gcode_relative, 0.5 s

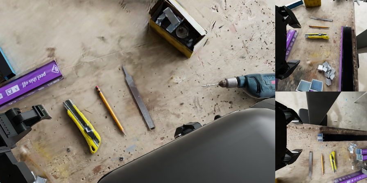R 117 -87 93, 0 34 -94, 100 2 0, 91. L 323 214 93, 1 -31 -95, -17 94 -30, 107. Camera 162 20 898, 17 -8 -98, -41 -91 0

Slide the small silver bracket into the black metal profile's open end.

T1 G91 G1 X-1.0 Y0.0 Z-0.5 A0.0 B0.0 C0.0 S107.1
T2 G91 G1 X0.0 Y0.0 Z0.0 A0.0 B0.0 C0.0 S107.4
